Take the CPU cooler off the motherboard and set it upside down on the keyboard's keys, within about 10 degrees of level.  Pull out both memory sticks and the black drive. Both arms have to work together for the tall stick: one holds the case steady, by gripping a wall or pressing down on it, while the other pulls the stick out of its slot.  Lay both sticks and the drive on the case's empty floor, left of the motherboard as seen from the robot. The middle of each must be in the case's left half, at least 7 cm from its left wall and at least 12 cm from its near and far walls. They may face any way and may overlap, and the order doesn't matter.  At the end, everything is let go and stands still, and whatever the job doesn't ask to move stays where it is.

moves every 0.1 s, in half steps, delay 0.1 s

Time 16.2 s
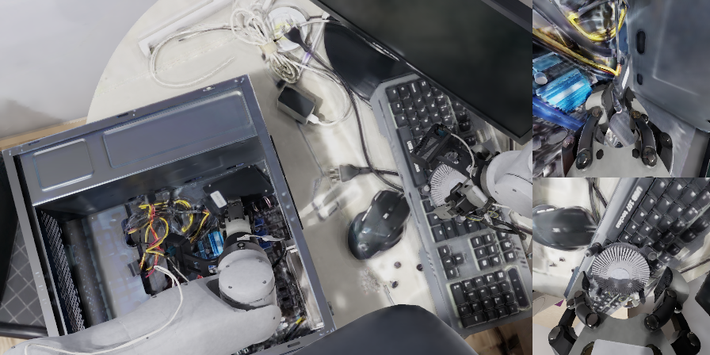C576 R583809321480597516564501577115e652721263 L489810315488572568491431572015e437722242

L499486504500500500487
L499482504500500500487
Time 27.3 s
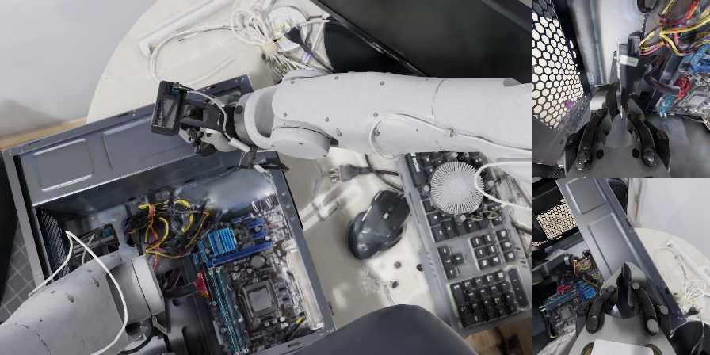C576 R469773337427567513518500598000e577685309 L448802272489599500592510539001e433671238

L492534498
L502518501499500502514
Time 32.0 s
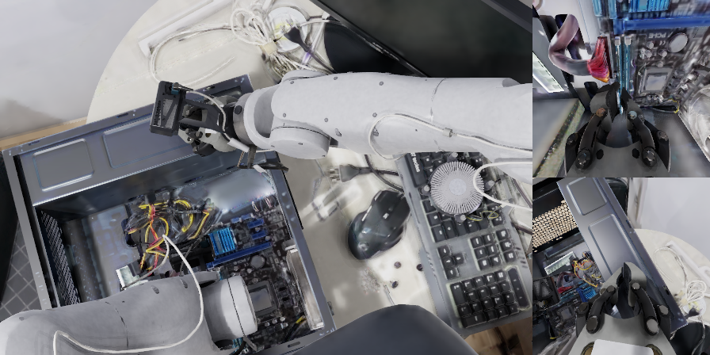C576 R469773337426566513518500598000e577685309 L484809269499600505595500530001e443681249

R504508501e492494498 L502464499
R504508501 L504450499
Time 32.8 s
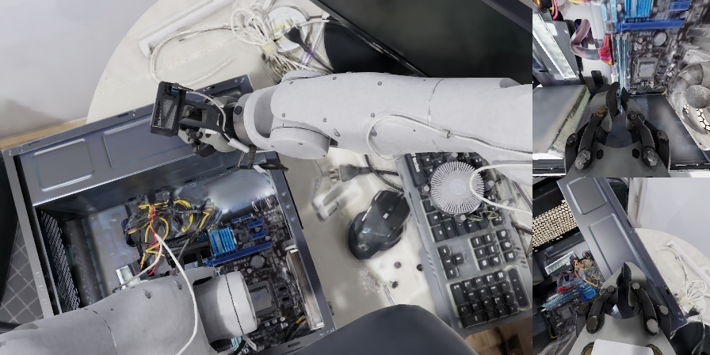C576 R469773336426566513517500598000e576684308 L485796270499600505595500530001e442670245

L501502496
L501502496
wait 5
L475488505498500501500
L453478511497500503500
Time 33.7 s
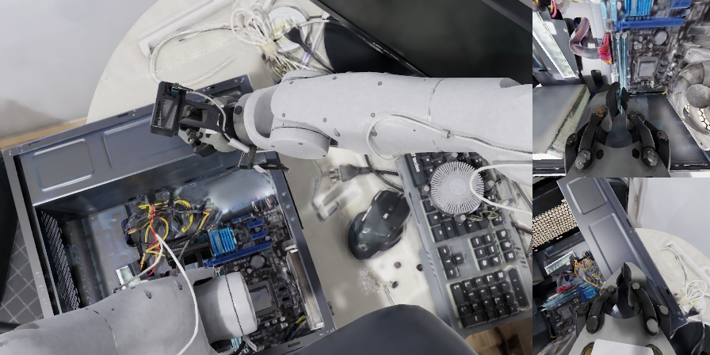C576 R469773336427567513517500598000e576684308 L484796269499600503596500529001e442669244

L414480520500494508500
L393490515499490510500
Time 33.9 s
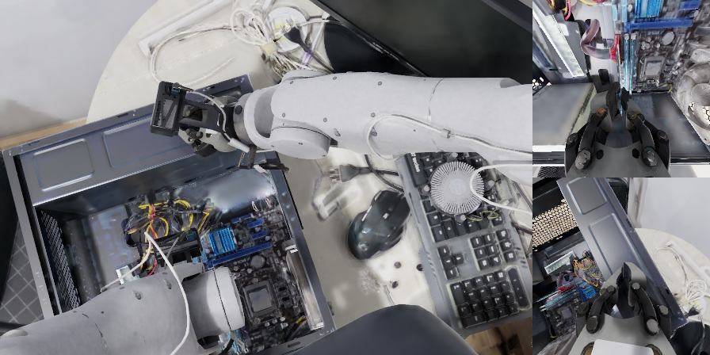C576 R469773336427567513518500598000e576684308 L478794269498600502596502529001e441667242

L382504510499486510500
L383512506499486510500
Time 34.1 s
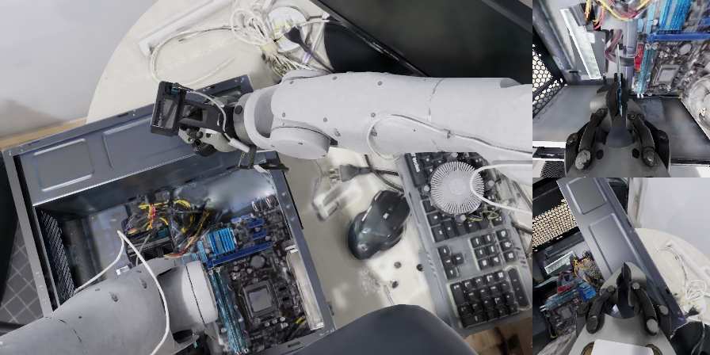C576 R469773336427567513518500598000e576684308 L468794270494600501594505533001e439665239

L405530504500490508500
L425546506500492506500
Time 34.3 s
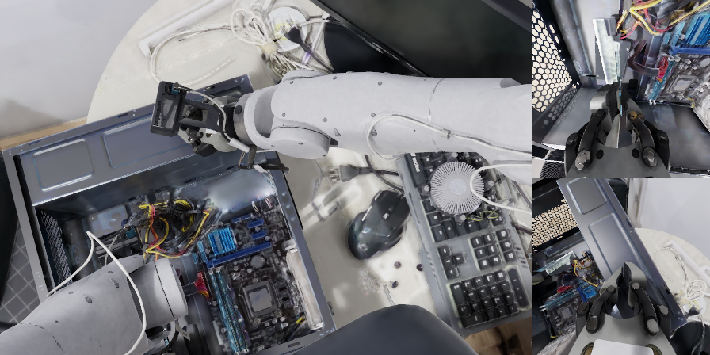C576 R469773336427567513518500598000e576684308 L457796271491600500593508537001e436666238

L455558503
L472560504
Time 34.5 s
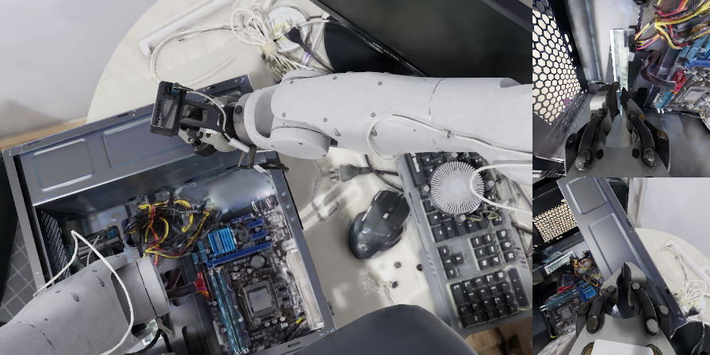C576 R469773336427567513518500598000e576684308 L450801271490599500592510539001e435669239

L489546503
L494532500e490532505
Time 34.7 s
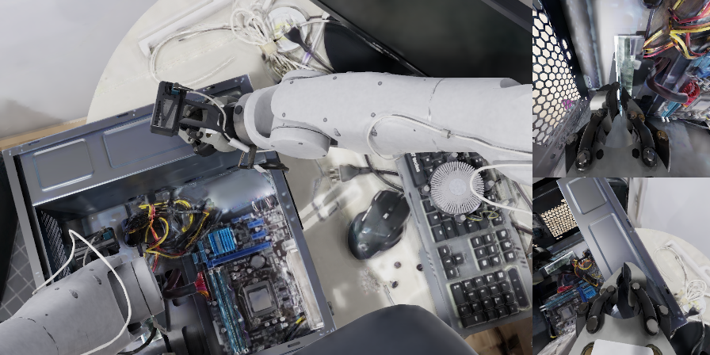C576 R469773336427567513518500598000e576684308 L448806271489599499591510539001e434673240

L501518504500500500514e491522501
L505510506500500500511
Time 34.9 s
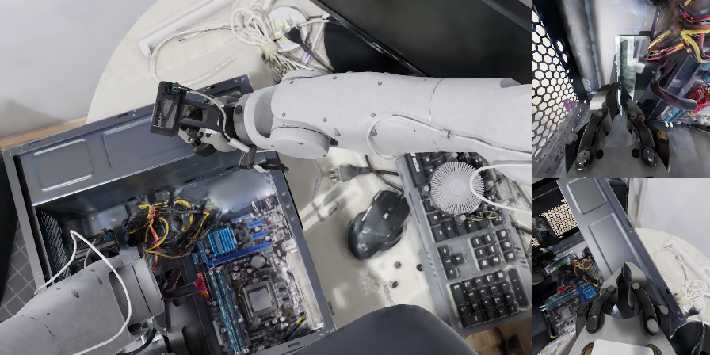C576 R469773336427567513518500598000e576684308 L448809271489599499591510539002e434676241

L519502512502500501515
L533500514502500501508
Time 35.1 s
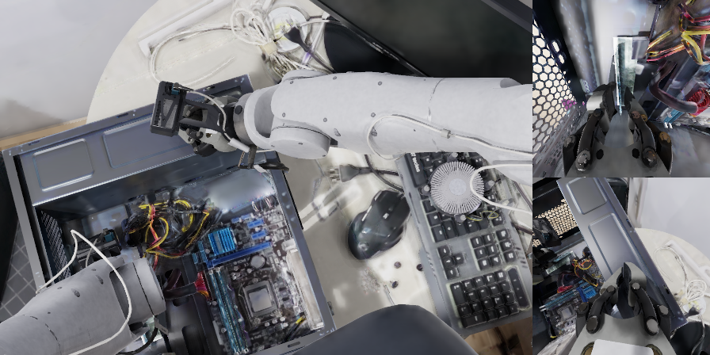C576 R469773336427567513518500598000e576684308 L449810271489599499591511540012e433677241

L526500512
L509500505
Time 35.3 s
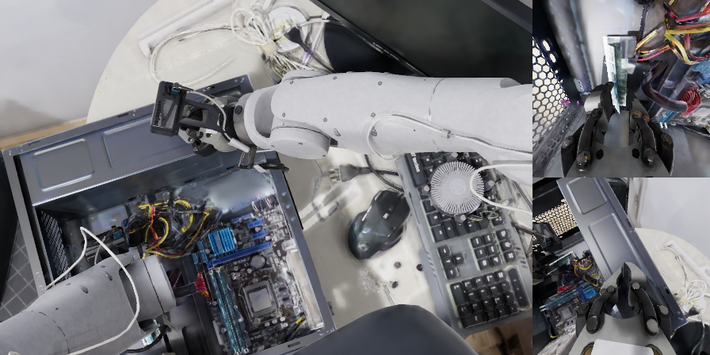C576 R469773336427567513518500598000e576684308 L452810272489599499591510539018e434677242

hold
hold
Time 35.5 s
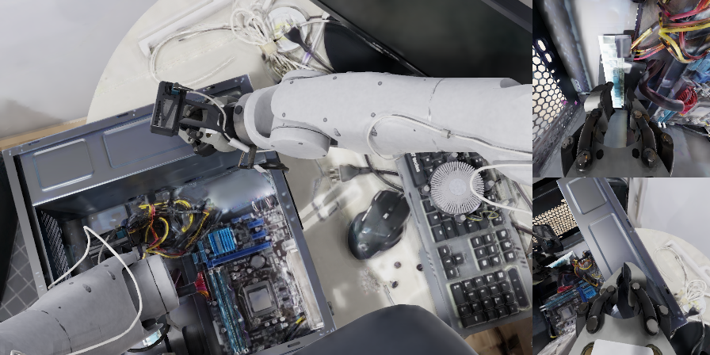C576 R469773336427567513518500598000e576684308 L453810272489599499591510539018e435678242

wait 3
R502474501500500500514 L503474503
R504450501500500500507 L506446502
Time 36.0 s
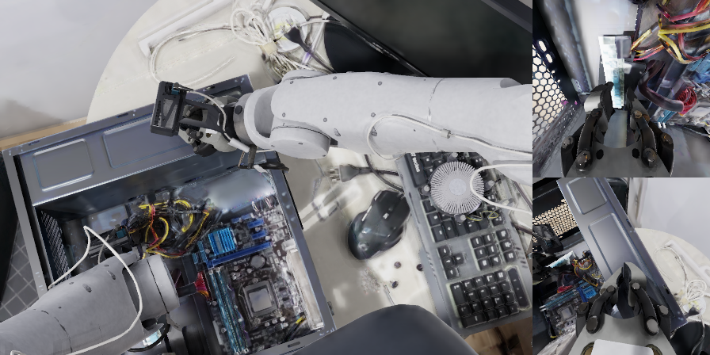C576 R469773336427567513518500598001e577683308 L453809272489599499591510539018e435677242

R506438506501500502524 L511424505504504495517
R510440509503498505520 L513418506505506491517
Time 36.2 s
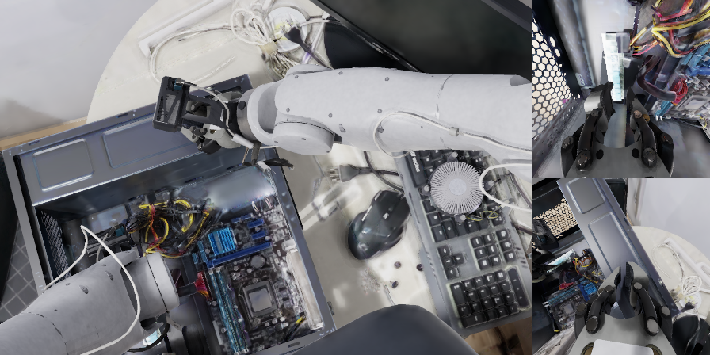C576 R471769337428568513518500598010e579681308 L453803272490599499591510539022e434672240

R515454511501498504537 L512420508506506487533
R519464512501498504526 L512426510507506485525
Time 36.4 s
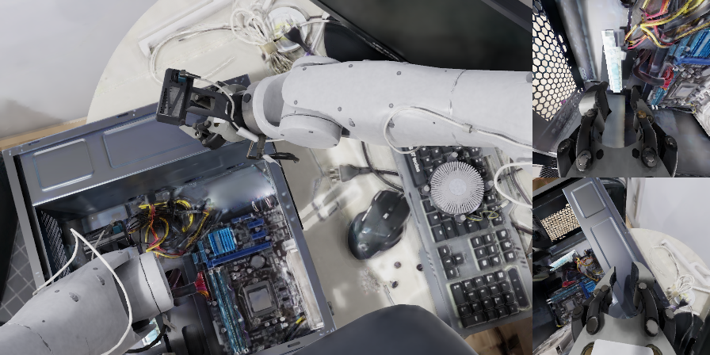C576 R473765338428568513518500598029e581678307 L455795273494600501593505537038e433666236

R520468510501500502538 L508430509509506486537e474462442
R520466510501500502527 L508432507509506486526e473468439
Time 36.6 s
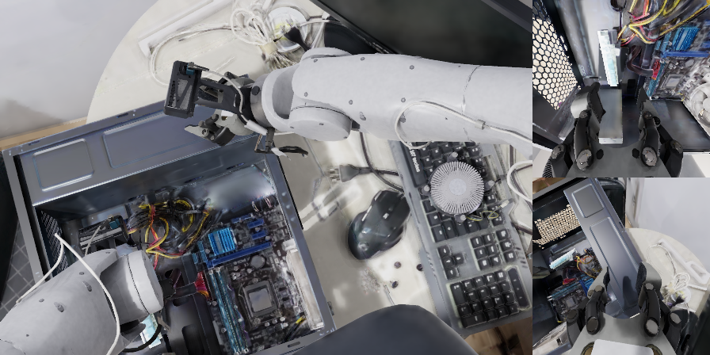C576 R476763340427567513518500598052e584677307 L456788274499600503593499536061e432661230

R518464510501498502539 L513432506507506483538
R519468512501498502527 L512432508507508483526
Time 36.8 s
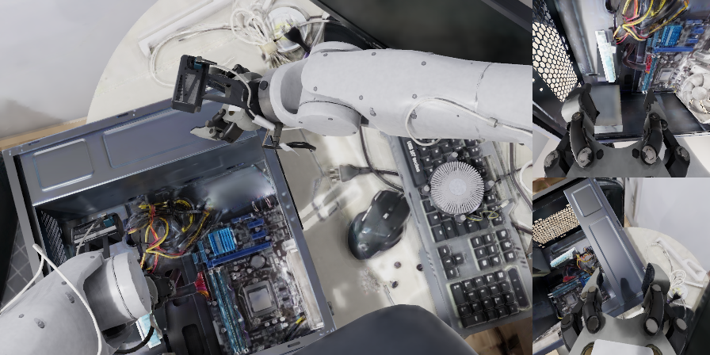C576 R479760341428568514518500598076e587675306 L457781274505600505594493533084e429658224

R519468512501498502538 L508440507509506486531
R519468512499500502525 L505448506505504489519
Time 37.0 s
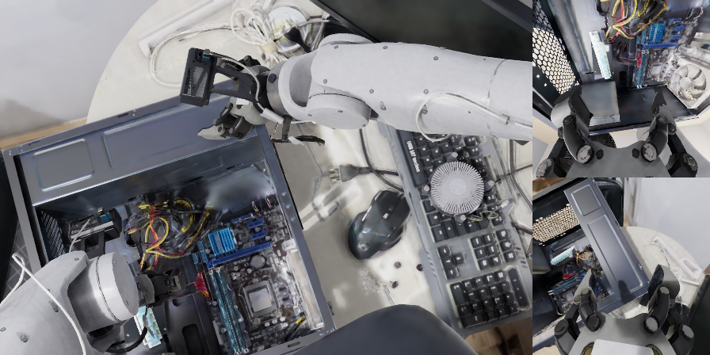C576 R481758342428568513518500598100e589674306 L459774275512599508594486531106e428656219

R506474506501500504515 L502472501502504494510
R496484501 L497492503
